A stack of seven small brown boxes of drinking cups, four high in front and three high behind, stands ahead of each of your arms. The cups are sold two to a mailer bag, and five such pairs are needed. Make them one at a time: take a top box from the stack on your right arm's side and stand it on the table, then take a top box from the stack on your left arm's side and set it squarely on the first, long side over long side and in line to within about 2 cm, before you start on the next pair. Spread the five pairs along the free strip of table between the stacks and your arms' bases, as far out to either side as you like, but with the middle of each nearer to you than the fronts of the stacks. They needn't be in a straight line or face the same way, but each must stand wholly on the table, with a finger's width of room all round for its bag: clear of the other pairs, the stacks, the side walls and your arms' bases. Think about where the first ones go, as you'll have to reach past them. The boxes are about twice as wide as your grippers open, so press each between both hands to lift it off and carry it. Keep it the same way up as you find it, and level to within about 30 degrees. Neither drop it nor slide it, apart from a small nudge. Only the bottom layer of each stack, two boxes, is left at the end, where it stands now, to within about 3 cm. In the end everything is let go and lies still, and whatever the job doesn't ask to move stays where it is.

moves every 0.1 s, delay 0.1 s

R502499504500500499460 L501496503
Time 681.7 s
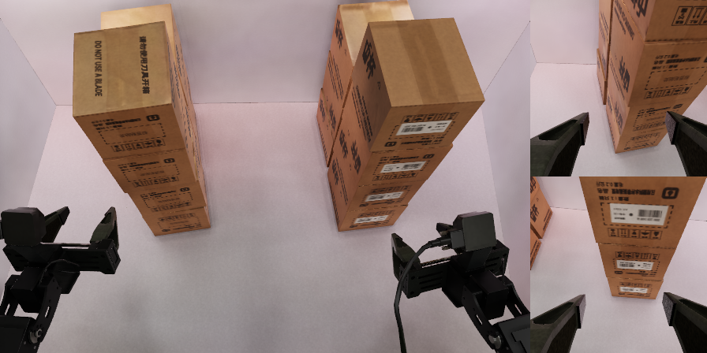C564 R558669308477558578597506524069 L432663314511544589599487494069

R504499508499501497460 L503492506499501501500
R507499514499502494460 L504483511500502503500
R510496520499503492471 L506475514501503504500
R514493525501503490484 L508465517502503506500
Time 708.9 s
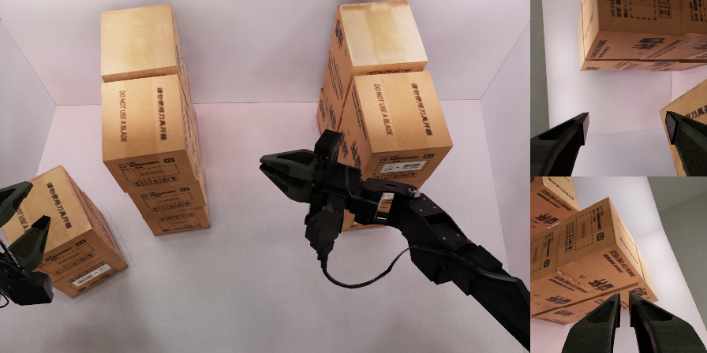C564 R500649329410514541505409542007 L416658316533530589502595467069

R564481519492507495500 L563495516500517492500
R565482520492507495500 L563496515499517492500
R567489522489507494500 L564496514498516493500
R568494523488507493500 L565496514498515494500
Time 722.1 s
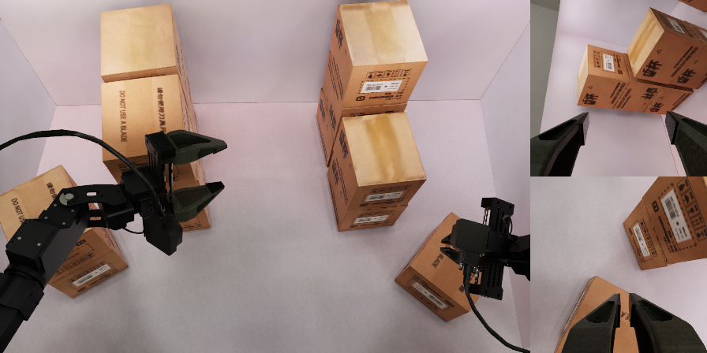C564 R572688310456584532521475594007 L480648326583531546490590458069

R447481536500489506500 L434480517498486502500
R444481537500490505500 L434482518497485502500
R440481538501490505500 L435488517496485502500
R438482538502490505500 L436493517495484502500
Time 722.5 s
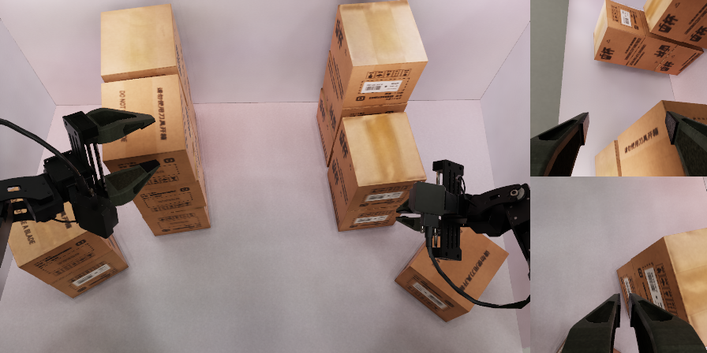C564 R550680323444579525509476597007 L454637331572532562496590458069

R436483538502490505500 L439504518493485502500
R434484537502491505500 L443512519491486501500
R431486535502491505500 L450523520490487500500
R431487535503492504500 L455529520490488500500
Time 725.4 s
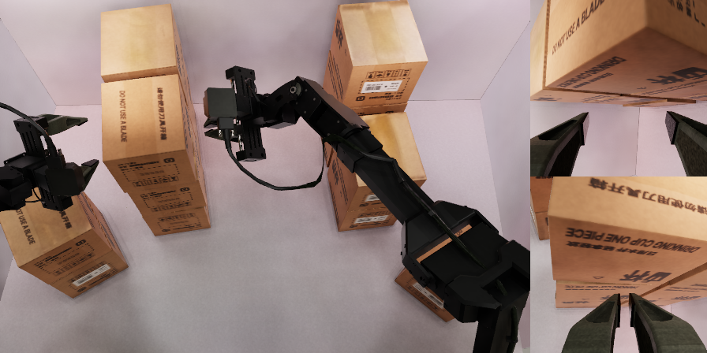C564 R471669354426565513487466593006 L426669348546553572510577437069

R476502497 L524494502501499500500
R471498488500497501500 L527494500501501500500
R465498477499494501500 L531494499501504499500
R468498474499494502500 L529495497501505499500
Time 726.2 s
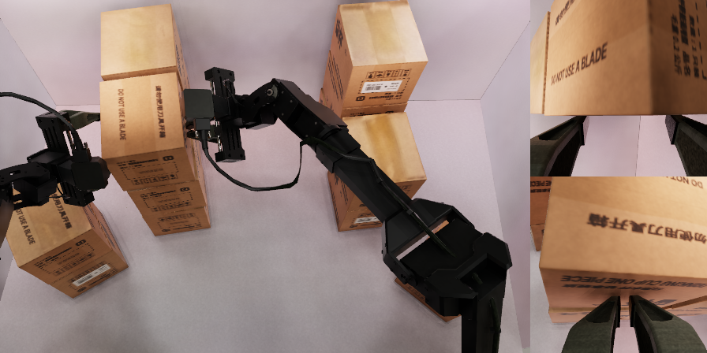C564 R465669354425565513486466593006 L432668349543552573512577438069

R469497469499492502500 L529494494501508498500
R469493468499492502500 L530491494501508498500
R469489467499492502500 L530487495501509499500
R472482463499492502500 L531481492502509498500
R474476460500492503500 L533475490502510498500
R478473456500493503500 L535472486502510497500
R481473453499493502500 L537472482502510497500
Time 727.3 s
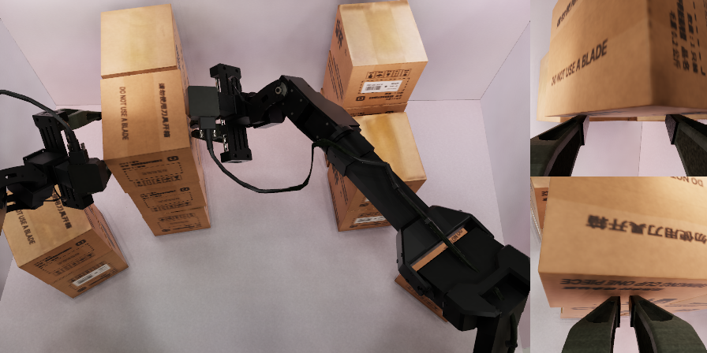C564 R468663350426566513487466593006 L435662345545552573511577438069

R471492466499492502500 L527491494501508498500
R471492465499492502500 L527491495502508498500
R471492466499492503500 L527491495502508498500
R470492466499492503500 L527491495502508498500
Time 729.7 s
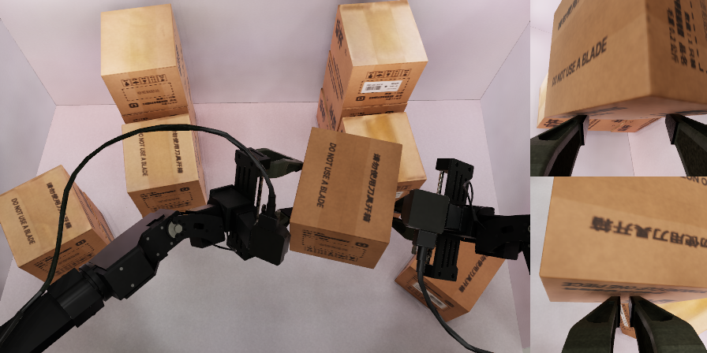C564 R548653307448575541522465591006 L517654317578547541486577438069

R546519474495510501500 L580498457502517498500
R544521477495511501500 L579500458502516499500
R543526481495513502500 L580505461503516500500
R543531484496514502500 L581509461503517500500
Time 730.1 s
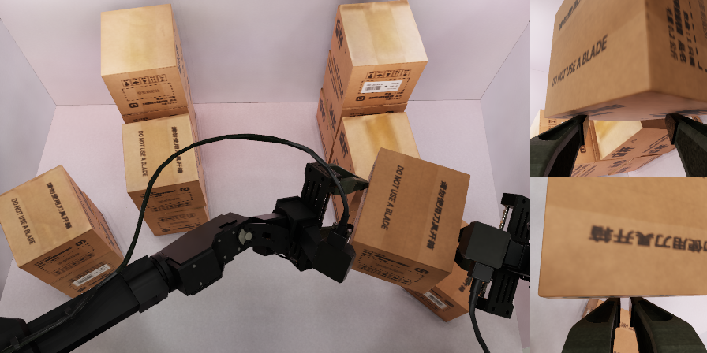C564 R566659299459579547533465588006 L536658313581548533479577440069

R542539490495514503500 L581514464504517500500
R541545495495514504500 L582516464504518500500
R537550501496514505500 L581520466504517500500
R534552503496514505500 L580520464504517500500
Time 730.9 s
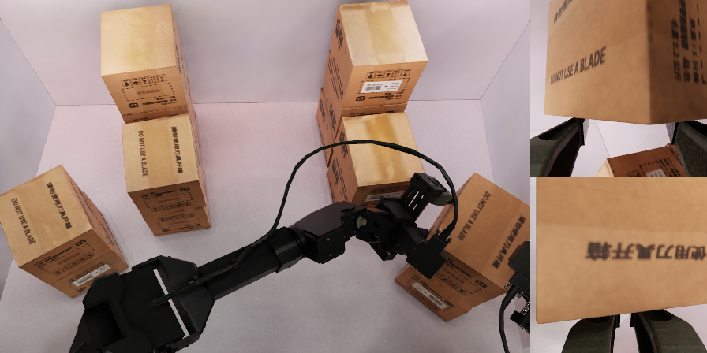C564 R600687298484584552561466572006 L575685320581555520460578451069

R497532503499502506500 L541497449501512496500
R492527501499500506500 L535493446501511496500
R489518501499499507500 L531484445501510495500
R487512501499499507500 L530478445501510495500
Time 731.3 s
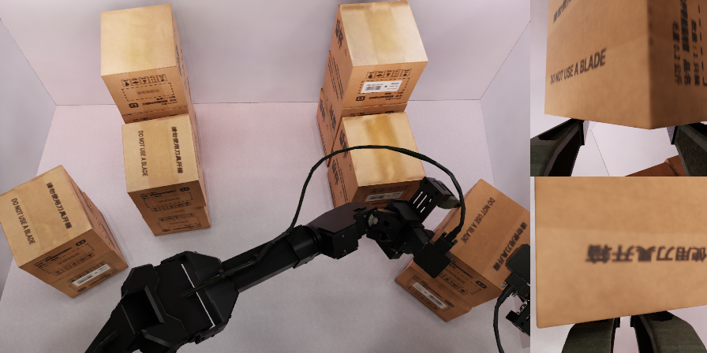C564 R603694298486584553563466570006 L578692321581556519458577452069

R486509501499498507500 L529476445501510495500
R486509500499498507500 L528474445501510495500
R486509500499498506500 L528475444501510495500
R486508501499498506500 L528475444501510495500
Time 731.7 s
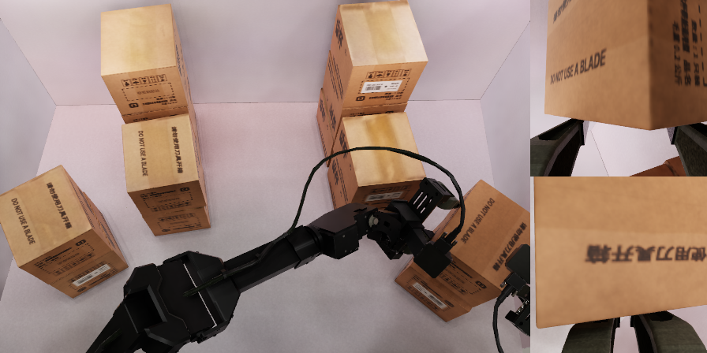C564 R603694298487584553563466570006 L579692321581556519458577452069

R486508501499498507500 L528475444501510495500
R486508500499498507500 L527474444501510495500
R486508501499498507500 L527475444500510495500
R485514498499498506500 L526484442499510495500
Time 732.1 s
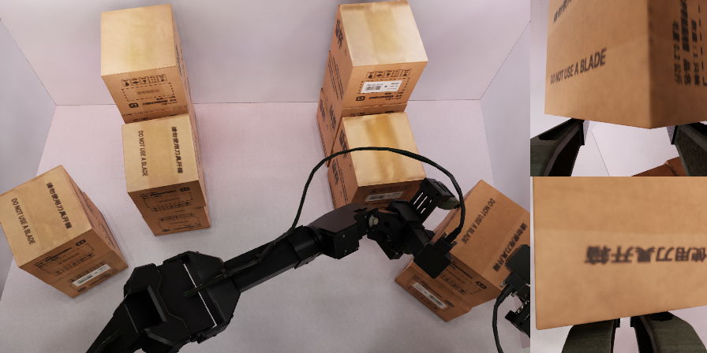C564 R603694298487584553563466570006 L579692321581555519458578453069

R484521495498499505500 L524495440498511495500
R483523495498499506500 L523498441498511495500
R483522497498499507500 L524496442498510496500
R483517499498499507500 L524490444498509496500
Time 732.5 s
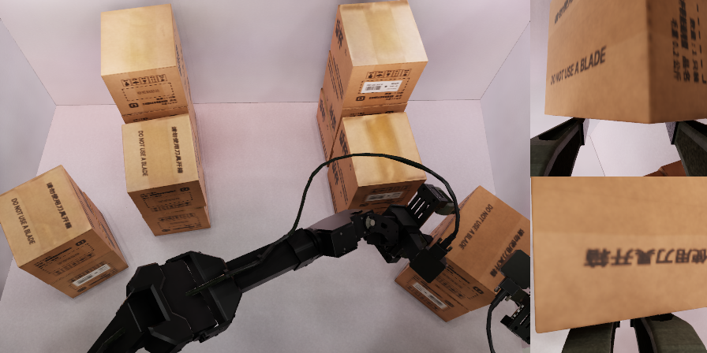C564 R603698297489585552564466569006 L579696320582554517458578454069

R483512499498498507500 L524486445499509497500
R490510495498498506500 L511483473499505497500
R497509490498499505500 L498481504500500497500
R502507487498500505500 L495479508501500497500
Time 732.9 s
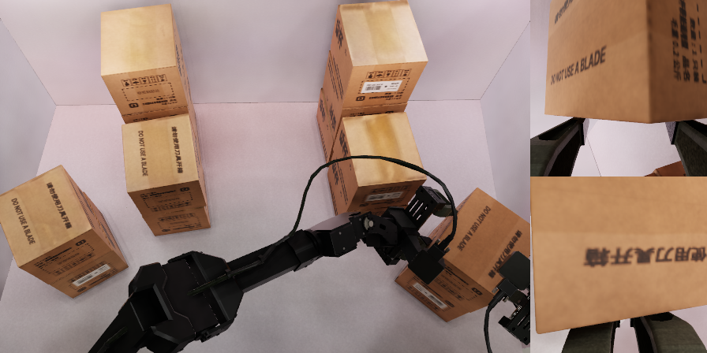C564 R603699296489585552564466569006 L579698319583554516459577452069

R507506485498501504500 L491477513502500496500
R507501488499499501500 L490471513502499496500
R505495492500497497500 L489465512501498496500
R504488494500494494500 L486454511501498495500
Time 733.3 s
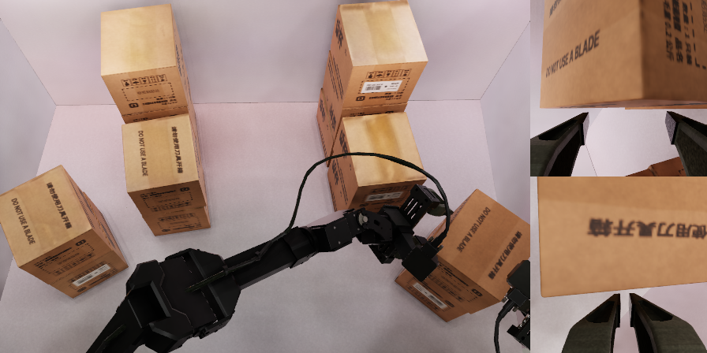C564 R606698293489585552562465570006 L576698321583554515458577452069

R507483494501492491500 L483448511500497494500
R509475494502491489500 L476440515499496493500
R511469496502490488500 L470434519498495492500
R508465504504489490500 L464431525498495491500
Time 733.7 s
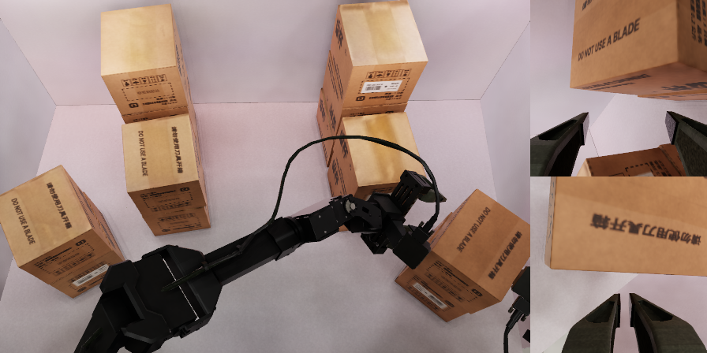C564 R608690293496584554549454574006 L570688323584552515462577449069

R506465511506489493500 L460433528497494492500
R501472524508487497500 L457438530497494492500
R496479534509486501500 L457441532498493492500
R488485550511483504500 L455443536499493492500
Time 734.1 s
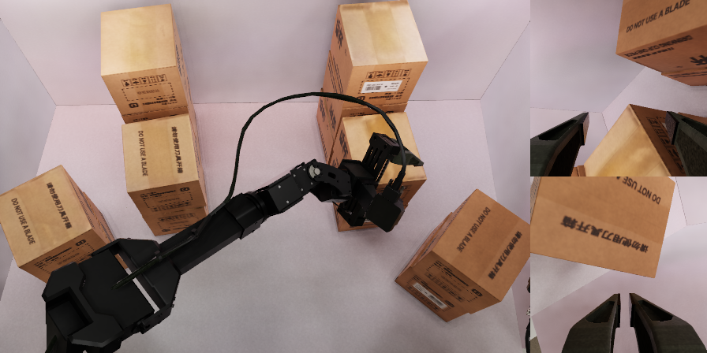C564 R610675300496578563531441575006 L556671334586547518471576441069

R482488560512482506500 L454444539498493492500
R478492568512482507500 L454449542499493492500
R476494571512482507500 L456450544500492492500
R476497572511483506500 L460459544499492492500
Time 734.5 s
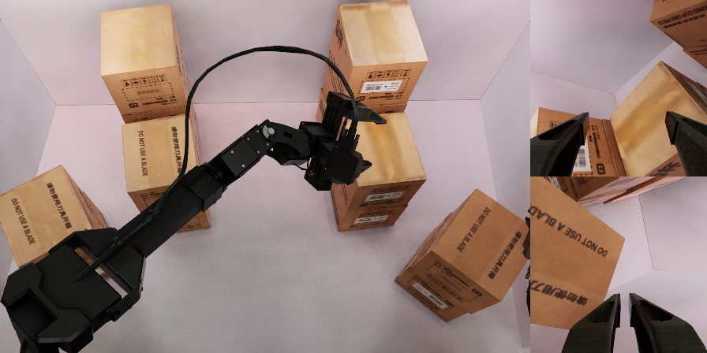C564 R603670319479568570518432571006 L542662345587544522479574436069

R477498572511485505500 L463467544499493493500
R477499573510486505500 L468473544499493493500
R478500574510486504500 L471479545498493494500
R477502574510486504500 L477486546498493494500
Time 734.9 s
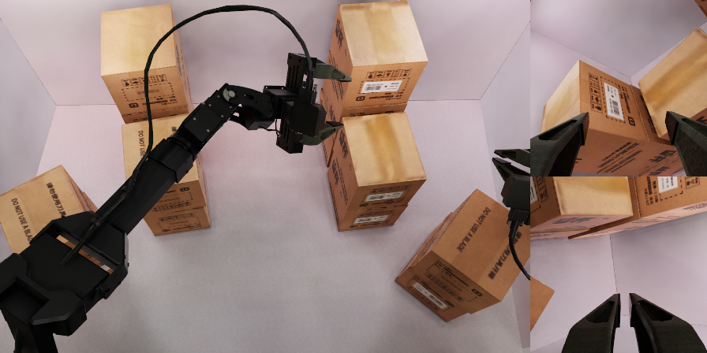C564 R593667348460555573506422562006 L529656362588539529491572431069

R477503574510487504500 L481489546499494494500
R477503572511488504500 L488498545499494494500
R477502570512488504500 L493504544498494494500
R479503563511489504500 L497506540498495495500
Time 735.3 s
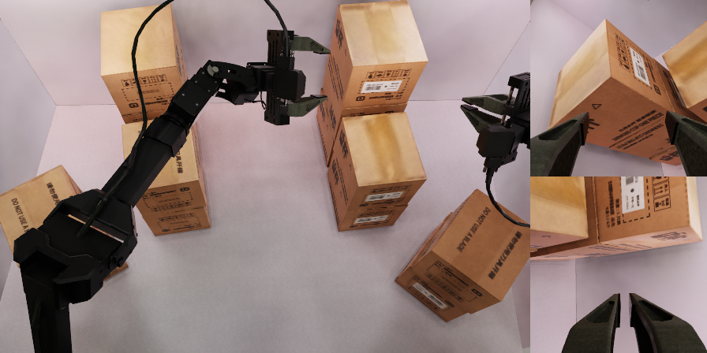C564 R585666371448545573500415552006 L524659376587536532498569428069

R481503556511490504500 L499507536499495495500
R484504546510492504500 L501505529500496496500
R486503538508494503500 L502503524501497496500
R490501527506496503500 L502499518501498496500
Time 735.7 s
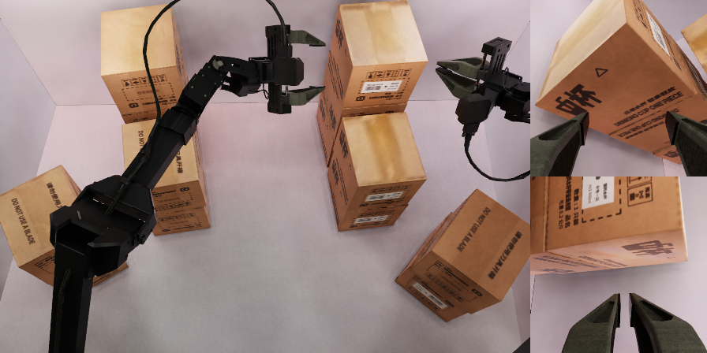C564 R578667390439533571497409541006 L525668387587535534504566425069

R493501519505497502500 L500496514501498497500
R497501509503498501500 L498490510502498498500
R499501503 L497483506503498498500
L497481504503499498500
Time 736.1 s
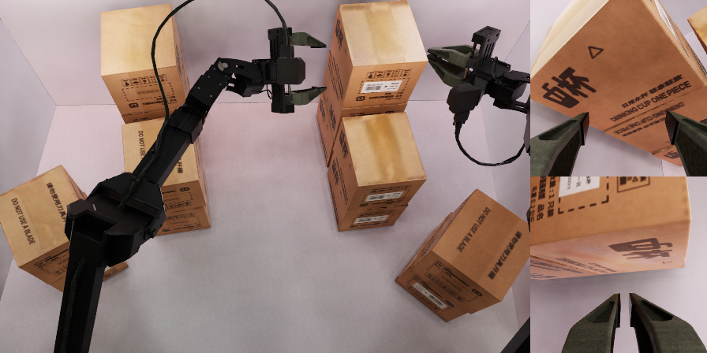C564 R575667396436529571497407536006 L526673390587534535505564424069

L497481503503499498500
L497481503503499498500
L496480503503499498500
L496481503503499499500
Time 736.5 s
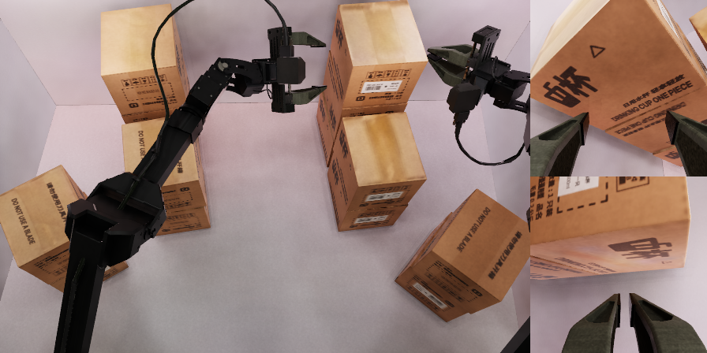C564 R575667396436529571497407535006 L526672391587534535506564424069

L497483502
L499486500
L500489499
L501492498
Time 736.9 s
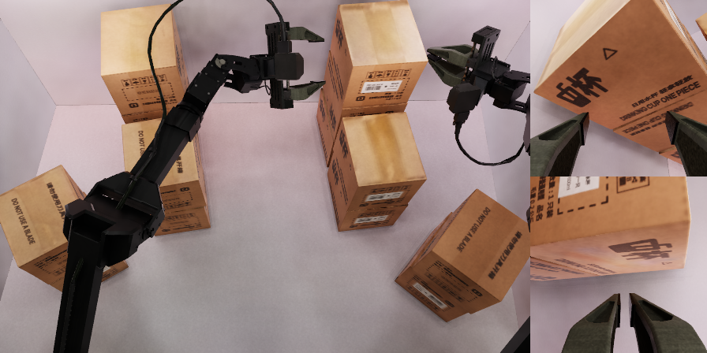C564 R575667396435528571498406535006 L525670391587533536507565425069

L500496499
hold
hold
hold
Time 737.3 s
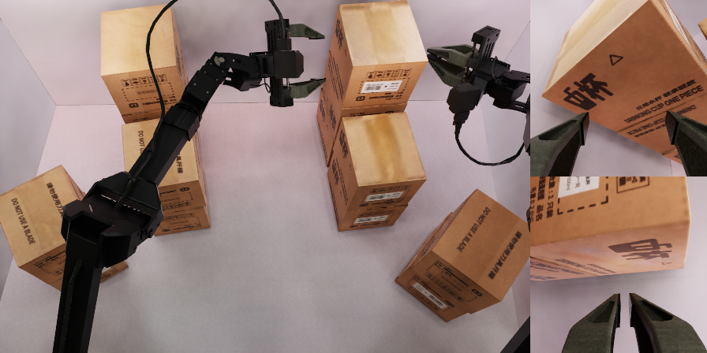C564 R575667396435528571498406535006 L525668391587532537507566425069

R492498499 L511506500
R483495497 L521512500499500501500
R476495496 L527514500
R472491497 L530518498
R460492495501496499500 L538516486499504501500
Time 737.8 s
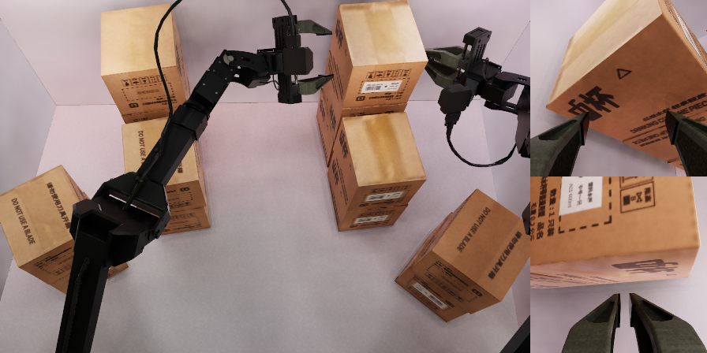C564 R569667396435529571498407536006 L531667392587532538508567426069

R448494494501492500500 L545514476499506501500
R449494493501491500500 L543515471498507501500
R442493491501489500500 L548515464497509501500
R444493491500489500500 L546515464497509500500
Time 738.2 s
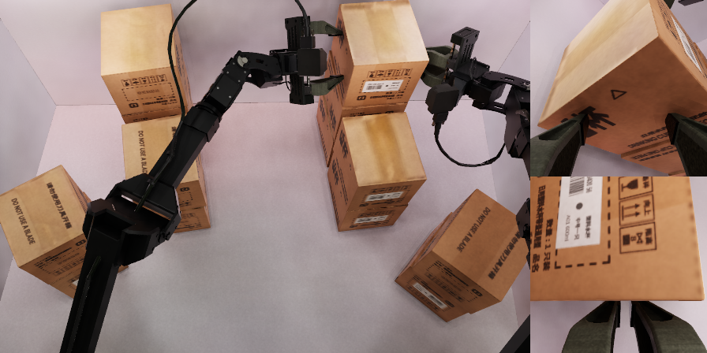C564 R566667396436529571498407536006 L534667392587532538508567426069

R445493490500489500500 L544514465498509500500
R448493491501489501500 L542513467498509500500
R450492492501490501500 L541513468498508500500
R450487492501490500500 L540508468498508500500
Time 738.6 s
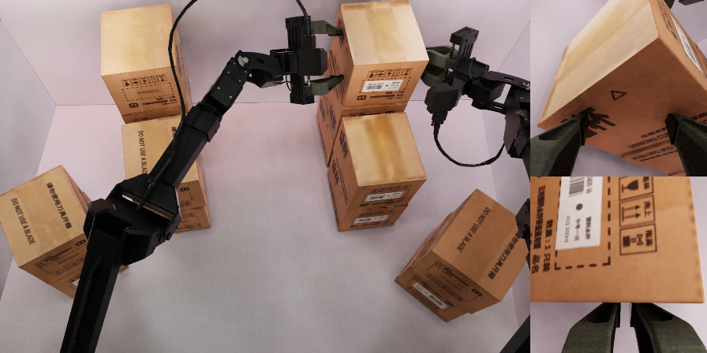C564 R566667396436529571498407536006 L534667392587532538508567426069

R450481492501490500500 L540502467498509500500
R449470489502490500500 L538488464499509499500
R448460487503490500500 L536475463500508498500
R445457481502490501500 L532472458499508498500
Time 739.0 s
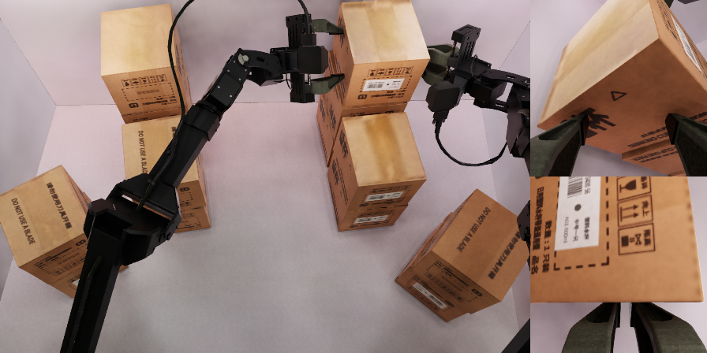C564 R566664395437530571498407537006 L534664391587532538508567426069

R444458477502490501500 L528471453499509498500
R445471480501490501500 L529483457498509499500
R448484485501490501500 L533496462498509500500
R449491489500489501500 L534504467498508500500
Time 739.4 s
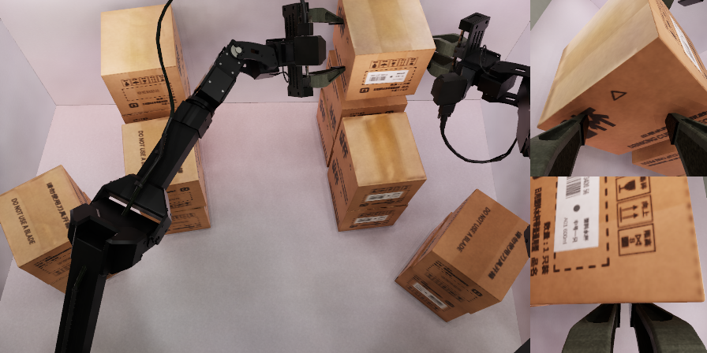C564 R565655391437529572498407536006 L533655388588530537508567426069

R449491490501489500500 L535505469498508500500
R450491491501490501500 L535505469498508500500
R450491491501490501500 L535505469498508500500
R450490491501490501500 L535505469499508500500
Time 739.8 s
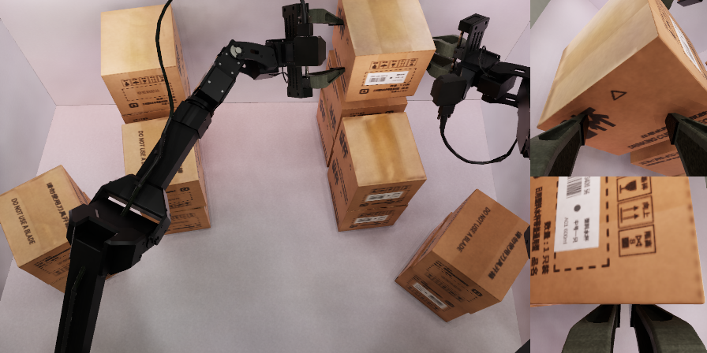C564 R565656391437530572498407537006 L533655387588531537508567426069

R449489491501489501500 L535504469499508499500
R446485485501490501500 L530499465499508499500
R444480480501490501500 L525495462498508499500
R439477472501490501500 L517491456499508499500
R436477466501490501500 L511492452499508499500
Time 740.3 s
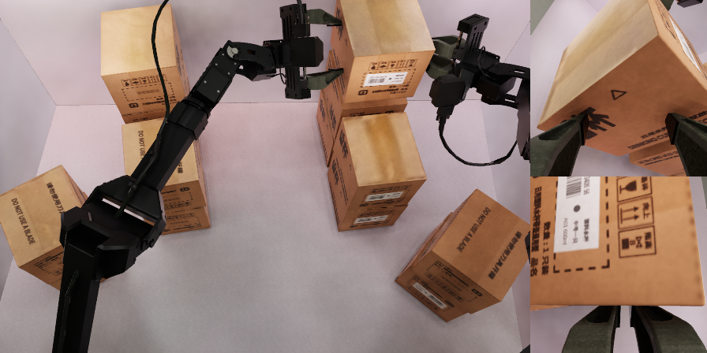C564 R563654389438530572498407537006 L531653385588530536508566426069

R430482458501490501500 L501497446498507499500
R426487452501490502500 L494503442498507499500
R422496447501491502500 L486512438497506499500
R420502443500490501500 L481518436496506499500
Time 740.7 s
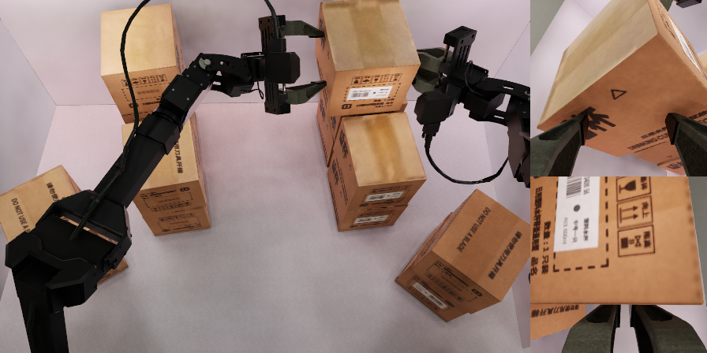C564 R552650376437530572497407536006 L520650372589529536507568427069

R421510441500490501500 L478525435496506499500
R423515439500490501500 L476531435496506499500
R427522438499490501500 L477538435495505499500
R431526438499490501500 L478541436495504498500
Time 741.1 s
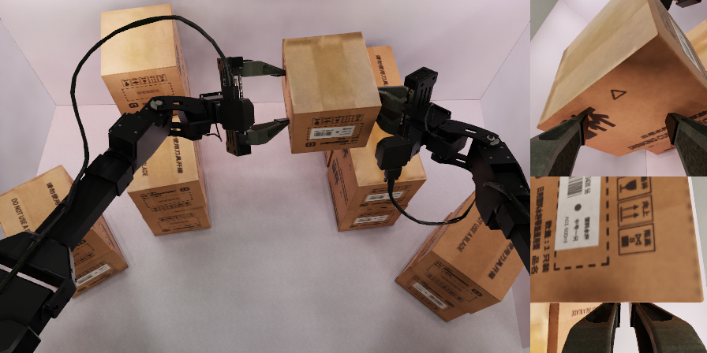C564 R538654361436530571496407536006 L506655357589529537508568427069

R438533439499489501500 L482547436495503498500
R444538440499490501500 L485551437495503498500
R451545443498490501500 L491554440495503497500
R456551446497490501500 L494556442496502497500
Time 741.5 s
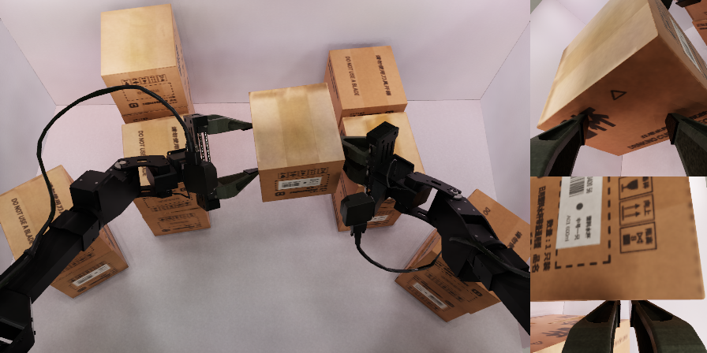C564 R526666344434531569493407535006 L494667340588527539511567427069

R462554450497491501500 L498562446495502498500
R466554452497491501500 L500565449494502498500
R470558456497492501500 L503570454493503499500
R472561459498492500500 L505572458494503499500
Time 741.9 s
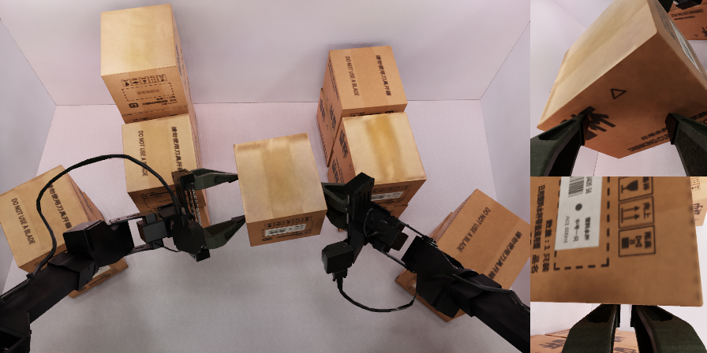C564 R519687331433533567490407536006 L488687325587526542515567427069

R474564466498493500500 L507573464494504499500
R475565470499493500500 L509574469495504499500
R475558476500493501500 L510567477496505499500
R475550480501493501500 L511559482497505499500
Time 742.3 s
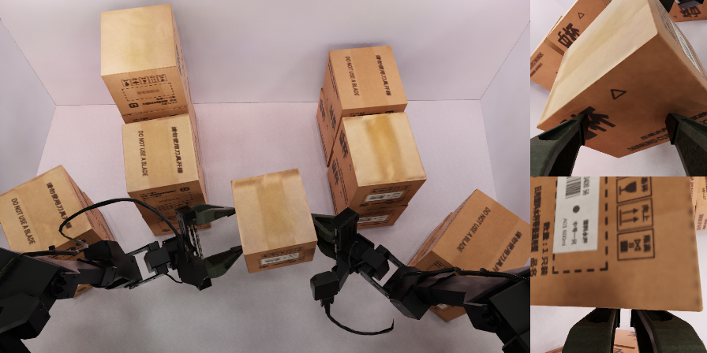C564 R518709327435534568490408537006 L487710320586526544517566427069

R475541481500492501500 L512550483497506499500
R475534482500491501500 L512543484497506499500
R475525482500490501500 L512534483497506500500
R475518481501490501500 L511526484498506500500
